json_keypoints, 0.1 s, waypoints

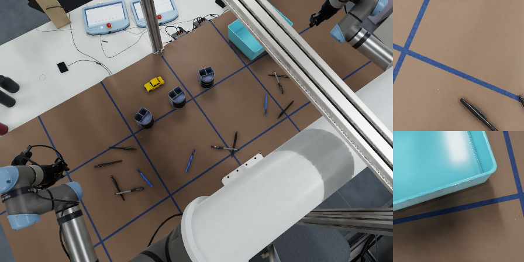R 485 -696 280, 16 4 -99, -22 -97 -7, 34. L 504 701 298, 14 -19 -97, 33 -92 22, 34. Camera 61 329 1361, 25 -17 -95, -56 -83 0
{"right": {"points": [465.0, -700.4, 398.5, 490.5, -669.9, 282.2, 478.7, -722.1, 278.3]}, "left": {"points": [487.5, 723.3, 414.8, 513.1, 675.9, 304.2, 495.3, 725.5, 292.0]}}

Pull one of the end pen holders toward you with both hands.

{"right": {"points": [460.0, -632.1, 440.5, 497.5, -604.5, 327.3, 480.3, -648.8, 321.0]}, "left": {"points": [481.9, 665.0, 455.7, 516.7, 612.2, 351.0, 497.5, 653.2, 334.9]}}
